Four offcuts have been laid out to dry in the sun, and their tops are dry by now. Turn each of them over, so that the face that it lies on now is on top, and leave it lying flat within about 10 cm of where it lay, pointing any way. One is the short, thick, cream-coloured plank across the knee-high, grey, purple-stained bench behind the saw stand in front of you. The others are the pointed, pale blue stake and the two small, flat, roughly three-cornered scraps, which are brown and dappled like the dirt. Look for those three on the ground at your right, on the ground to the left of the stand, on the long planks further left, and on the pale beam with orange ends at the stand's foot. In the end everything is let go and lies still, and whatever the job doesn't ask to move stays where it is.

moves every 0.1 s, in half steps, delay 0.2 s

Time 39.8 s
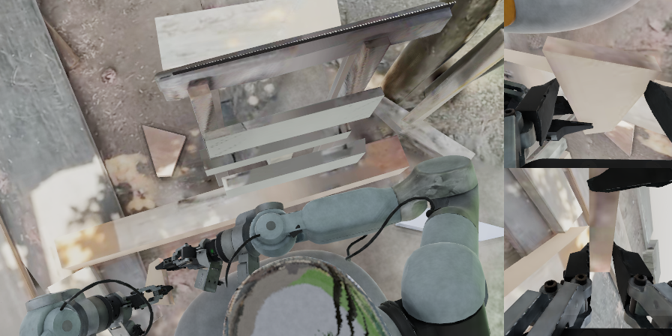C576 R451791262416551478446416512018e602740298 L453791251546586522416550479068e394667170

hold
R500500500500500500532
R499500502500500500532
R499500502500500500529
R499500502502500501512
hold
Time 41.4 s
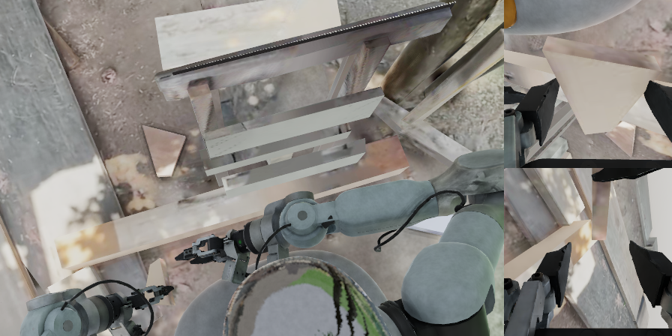C576 R470780268416551479446416511049e620728298 L453792253546586522416550478068e393671172

R512490501 L431560583493486513490
R499496496 L425562590493484513490
L419562588490482514490
L416560590492482514490
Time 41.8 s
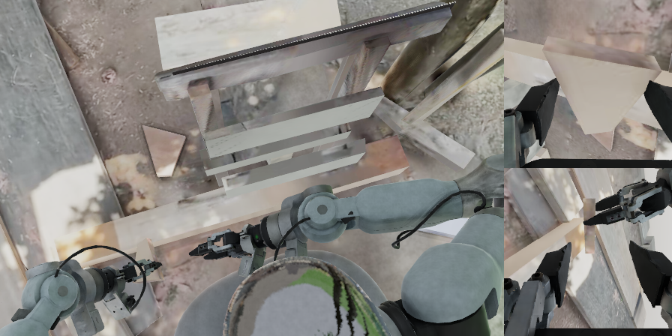C576 R475777269416551479447416511049e626723295 L441803268537591520415542468068e390687180

L416558590492482514490e508590558
L411558586492478516490e511586561
L413556587492476516490
L408554583491476518490
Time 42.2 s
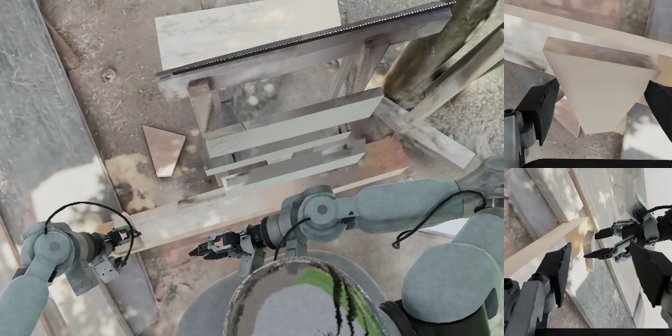C576 R475777269416550479447416511049e626723295 L425815286524595519416530455068e390705193

L408552583493474519490
L403552578494470521490
L403554576494468521490
L401556571496466524490e527536588
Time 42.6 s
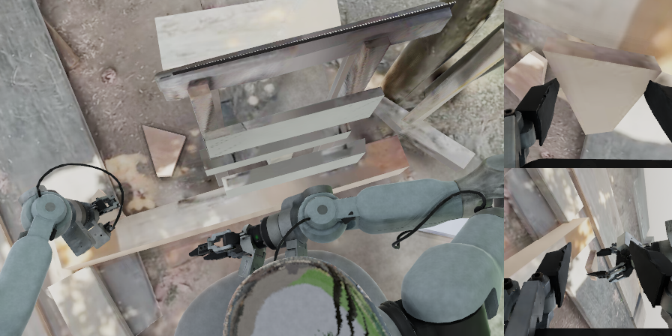C576 R475777269416551479447416511049e626723295 L407826304508598517423517439068e394717209

L400560567495462526490e532534589
L405564556497460526490
L414568550502458525490
L432568530502462523490
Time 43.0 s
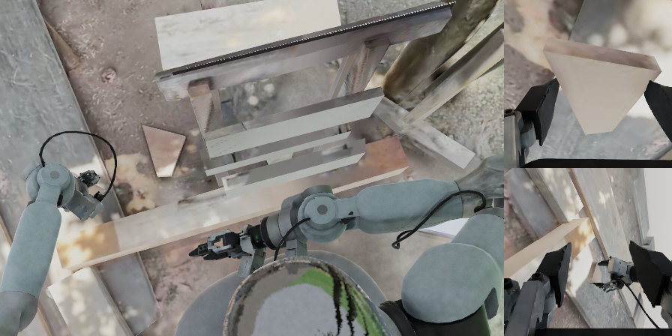C576 R474777268416551479447416511049e626723295 L389837320487598515440504420068e401726225

L447564519505466520490
L464558509503476511490
L475556502500486506490
L481546495500492506490
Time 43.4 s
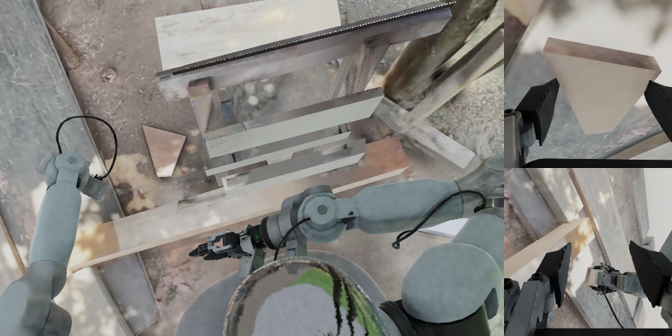C576 R474777268416551479447416511049e626724295 L379849326471595514459501409068e411733238

L489538493
L494532490
L498528493
L496522493
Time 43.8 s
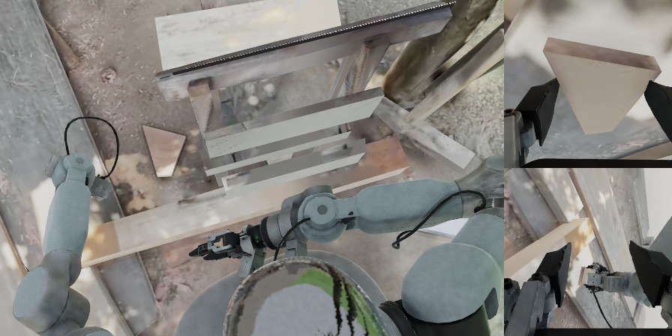C576 R474777268416551479447416511049e626724295 L377857327468594514462501408068e417736243

L498518493
L497514495
L499512498
L499506498498502499524
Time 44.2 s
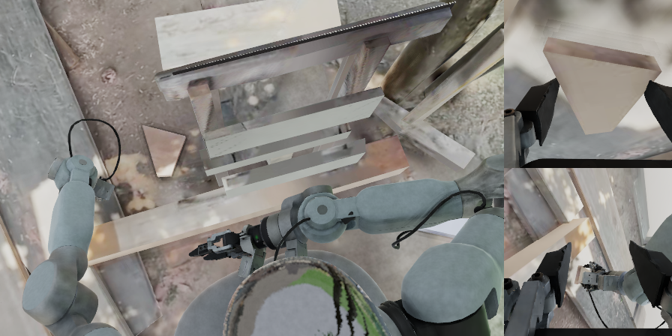C576 R474777268416551479447416511049e626724295 L377861326468594514462501407068e419737245

L497502497498502499524
L497500497500500500521
L499500498500500500509
hold
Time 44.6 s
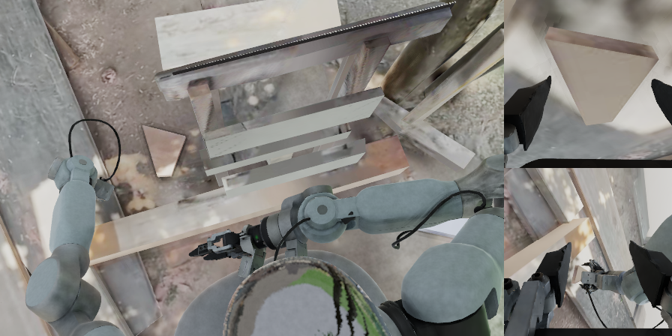C576 R474777268416551479447416511049e626724295 L377861326469594514462501408090e420737246

L499502496
L499502496
hold
hold
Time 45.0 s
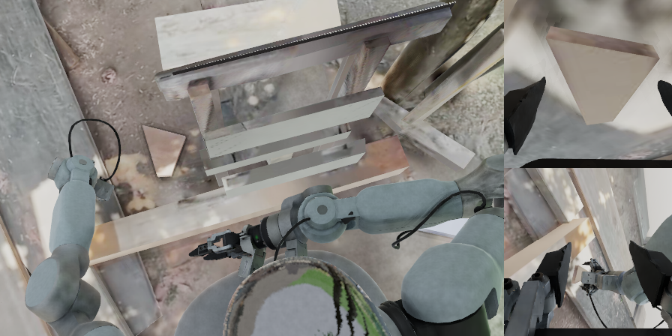C576 R474777268416551479447416511049e626724295 L377861326469594514462501408091e420737246

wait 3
L502474499
L504450499
L509434506513488491500
L520432511526478480500
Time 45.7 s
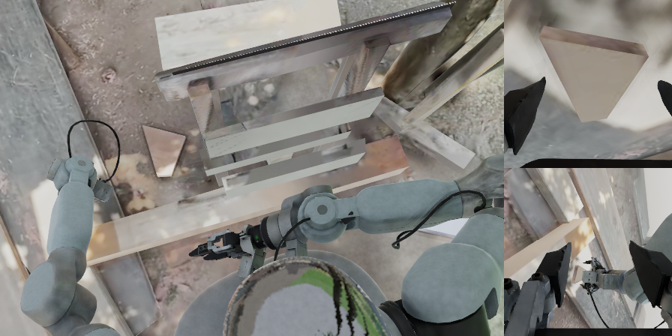C576 R474777268416551479447416511049e626724295 L376857324468594512462499407091e416736241

L516448508534468472500
L518466511538462465500
L522476512537460460500
L514476510534458459500
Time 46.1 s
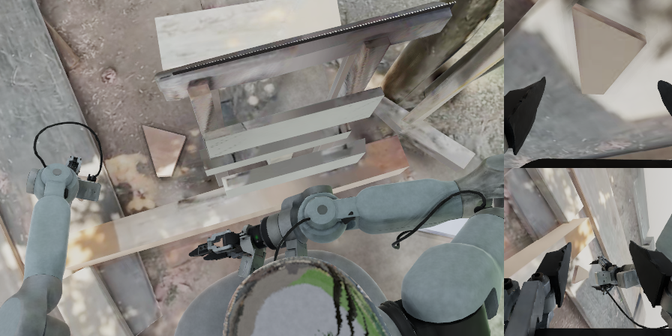C576 R474777268416551479447416511049e626724295 L380847326482594528487526404091e408734227

L517476513530456456500
L521476514527454453500
L526478517521454452500
L529480522517452451500
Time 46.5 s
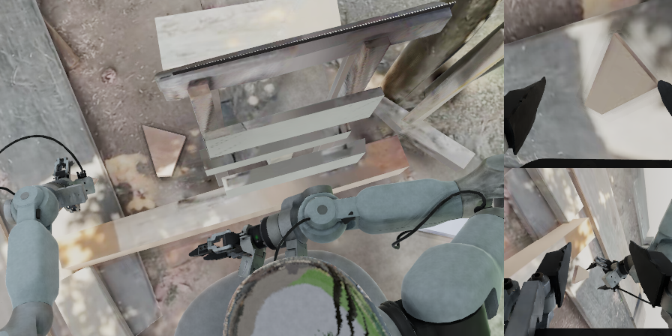C576 R474777268416551479447416511049e626724295 L384842328501589546529544415091e408737217

L542482530512450447500
L552486530508450444500
L567488543502446445500e551544509
L578494548495444447500e561548518
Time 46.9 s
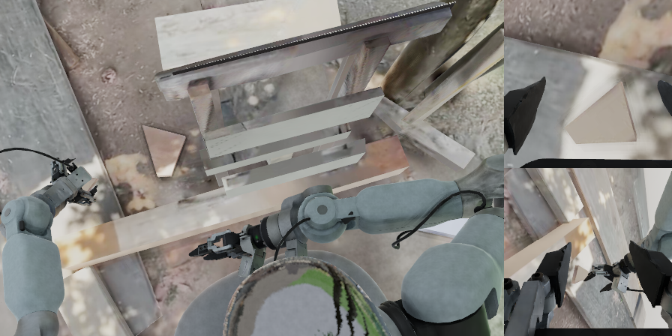C576 R474777268416551479447416511049e626724295 L393838334515581557571531437091e414743214

L604498560490446452500
L608504562484448460500
L609508558479456476500
L601514549476464490500
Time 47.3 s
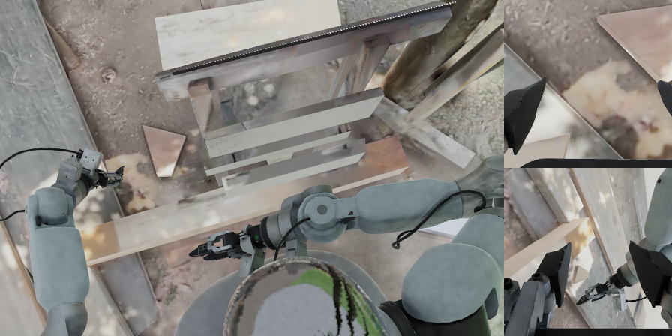C576 R474777268416551479447416511049e626724295 L411839344518580557596498471091e426751220

L563506535486480496500
L527496522496492499500
L501504502495492503500
L514506504491494504500e392432519
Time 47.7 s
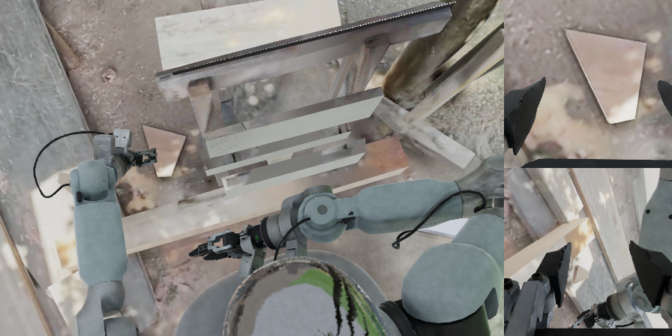C576 R474777268416551479447416511049e626724295 L425841351514585551599491488091e433754228

L520512501486496507500e405426539
L523516500485494509500e439438550
L526516505485494510500
L527514507482494512500
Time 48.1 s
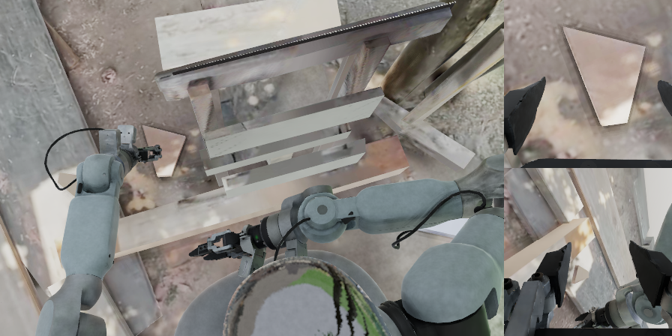C576 R474777268416551479447416511049e626724295 L429843352509589546600492495091e421744233

L527510509484496512500e493454575
L521510508486496513500
L507506504492498508500
L503502503e500490516
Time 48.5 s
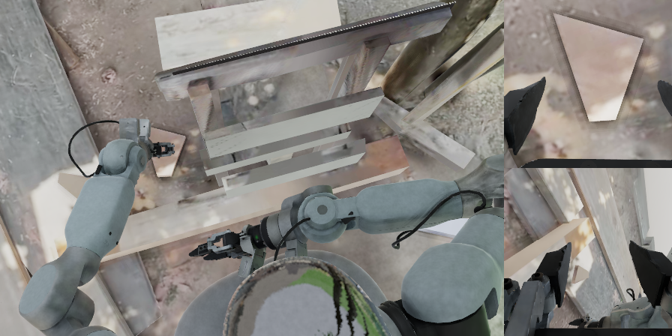C576 R474777268416551479447416511049e626724295 L434846352500594535600499501091e418736244

L493500502
L495498503
L499498504
L499498504
